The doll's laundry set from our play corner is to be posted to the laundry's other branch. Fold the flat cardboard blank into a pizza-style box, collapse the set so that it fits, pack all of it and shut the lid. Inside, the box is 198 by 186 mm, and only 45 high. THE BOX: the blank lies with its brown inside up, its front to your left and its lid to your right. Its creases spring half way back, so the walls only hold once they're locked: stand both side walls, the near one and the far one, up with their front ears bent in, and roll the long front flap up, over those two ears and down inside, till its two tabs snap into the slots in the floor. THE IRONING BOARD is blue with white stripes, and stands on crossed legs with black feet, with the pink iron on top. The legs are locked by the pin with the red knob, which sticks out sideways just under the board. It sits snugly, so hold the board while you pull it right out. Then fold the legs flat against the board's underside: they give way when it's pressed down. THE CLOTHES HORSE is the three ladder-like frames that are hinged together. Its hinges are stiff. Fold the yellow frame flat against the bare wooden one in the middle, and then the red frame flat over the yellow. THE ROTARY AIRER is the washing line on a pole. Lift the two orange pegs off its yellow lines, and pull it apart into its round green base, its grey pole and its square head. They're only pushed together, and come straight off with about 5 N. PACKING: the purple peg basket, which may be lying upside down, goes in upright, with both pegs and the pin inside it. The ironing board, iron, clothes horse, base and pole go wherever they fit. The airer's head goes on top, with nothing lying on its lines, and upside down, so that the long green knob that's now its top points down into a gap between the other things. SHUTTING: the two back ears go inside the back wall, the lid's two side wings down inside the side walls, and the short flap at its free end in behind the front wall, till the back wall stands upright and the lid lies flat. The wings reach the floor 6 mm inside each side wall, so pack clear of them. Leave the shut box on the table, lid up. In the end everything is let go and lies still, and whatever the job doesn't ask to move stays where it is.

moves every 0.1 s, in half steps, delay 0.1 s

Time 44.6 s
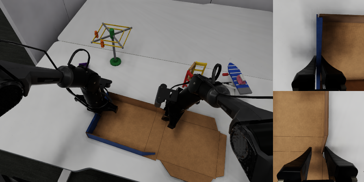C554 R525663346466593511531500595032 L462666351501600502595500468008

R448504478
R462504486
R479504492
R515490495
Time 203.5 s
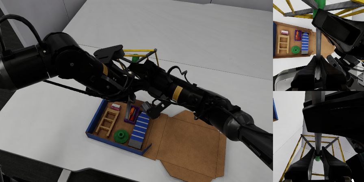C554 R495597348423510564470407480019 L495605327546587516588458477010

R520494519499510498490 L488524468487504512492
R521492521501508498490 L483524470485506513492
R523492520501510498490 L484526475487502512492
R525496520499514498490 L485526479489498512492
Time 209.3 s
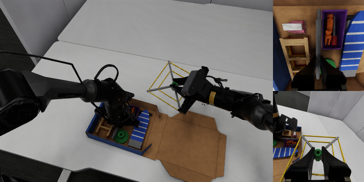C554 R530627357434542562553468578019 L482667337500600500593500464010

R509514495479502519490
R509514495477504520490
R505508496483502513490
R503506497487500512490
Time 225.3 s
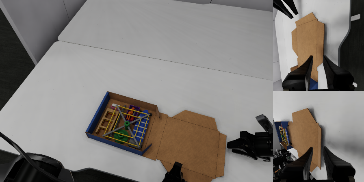C554 R580662315438574525570567475028 L531659289541569559477571433027

R495498497
hold
hold
hold
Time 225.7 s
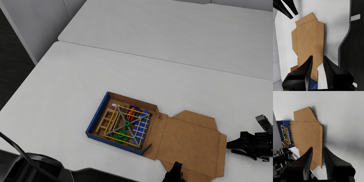C554 R579661314436573525568569476028 L531659289541569559477571433027

R497524503 L498518501
R493546506 L499534502502502501500
R495542506 L497548505
R499526502 L497554505
R498512501 L497540503
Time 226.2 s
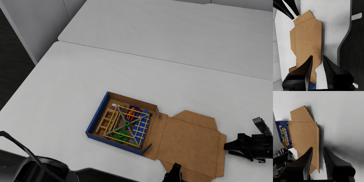C554 R579666315435572525567570476028 L531663290541568561478572434027

R498506499 L496524501
R490506501 L496512501
R481506506 L494508502
R473502508 L497508511
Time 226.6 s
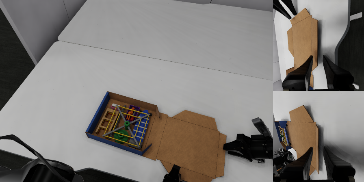C554 R578667315435572525567570475028 L531666290541568561478572434027

R472500510 L502506520
R491504505502502499480 L506500525
R508508500501502498480 L505498532
R510504499501502498489 L503502516499502502483
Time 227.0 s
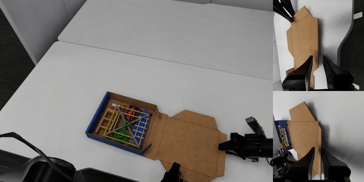C554 R574667316435572525567570476013 L532666292541569560477572434027

R504502499 L500504500498502501483
R502500499 L501494498498502501491
R500498500 L502488499
R498498501496500487494 L504482505
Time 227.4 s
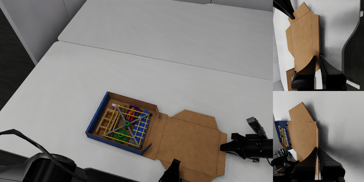C554 R575667316435571525567570476006 L532666294540569560477571434010

R498498501490500474494 L505476509
R502498501487502464500 L505476511484500503492
R502498501486502460500 L508476512469498507492
R501496502488502460500 L507482510458500513500
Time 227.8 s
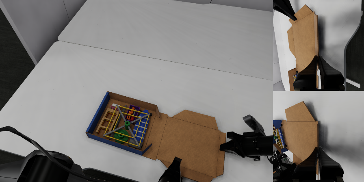C554 R575667316444580522575560473003 L532664295539571558476569432004

R501494502488502460498 L506492505455506516500
R500494500488502460498 L506492505453506516500
R498492501489502462498 L506492507452506514500
R498492501489502462498 L506492507452506514499
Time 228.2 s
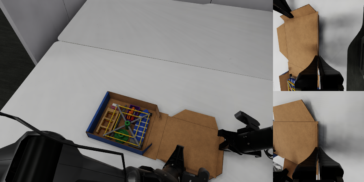C554 R574667317463591516586541470003 L533662298532586539472548417003

R499492502489502462498 L504494507454504514499
R497492503489502462498 L504498505464504511514
R497492503489502462498 L503504503473504508508
R499492502494502473498 L504510505479502506500
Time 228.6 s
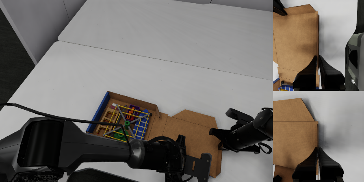C554 R574667317482598509592520467003 L534661300525595518468526409009

R501494504497500484498 L504512505481502506500
R501494504502500493498 L503508503485500505500
R501494504 L504502505485500505491
R503494503 L504498505480500504491
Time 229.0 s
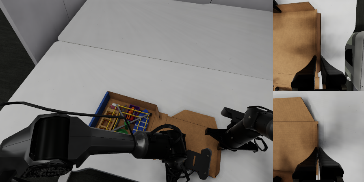C554 R573667316490599506594511467003 L534663300522597509467516407006

R504494505 L504496505476500505500
R503494503 L504498505473502506500
R501494502 L503498503481502506500
R501496502 L501498502488502502499
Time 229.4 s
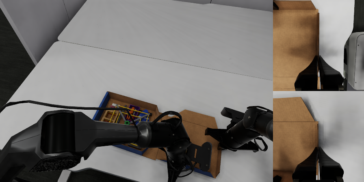C554 R573667317491599506594511467003 L534663301518598497467504406003

hold
hold
hold
hold
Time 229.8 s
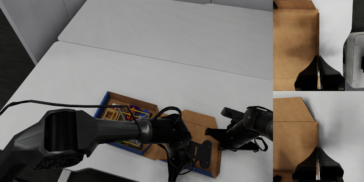C554 R573666316491599506594510467003 L534663301517598495467501406003

hold
hold
hold
hold
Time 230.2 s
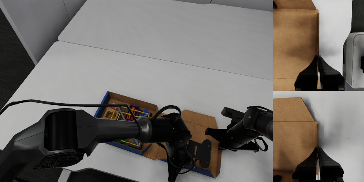C554 R573666316491599506594510467003 L534663301518598494467500406003

hold
R501500502500500500518
R501500502500500500518
R501500502500500500512
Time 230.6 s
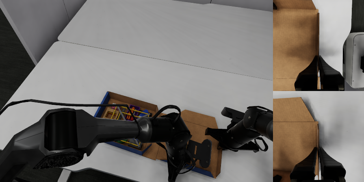C554 R573666316491599506594510466012 L534663301518598493467500406003

hold
hold
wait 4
R499472498500498500508
R499442498500498500508
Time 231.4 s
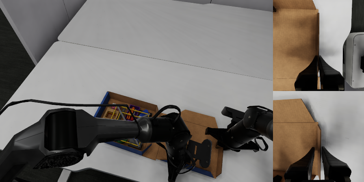C554 R573666317491599506594510466019 L534663301518598493467500406003

R498418499500498500505
R498438492
R488458489498490507500 L489502493500508500499
R480470487499482511500 L477502486502514501499
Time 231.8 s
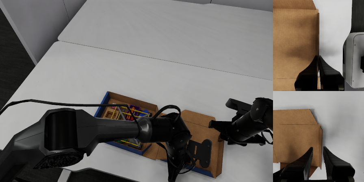C554 R573655318491599509594511468027 L534663301518598493466500406003

R468480491503470518500 L458502477502526501499
R458486492506464521500 L444504473502532499499
R454496493509460524500 L430504469500540500499
R454500493509460524500 L422502469500542500499
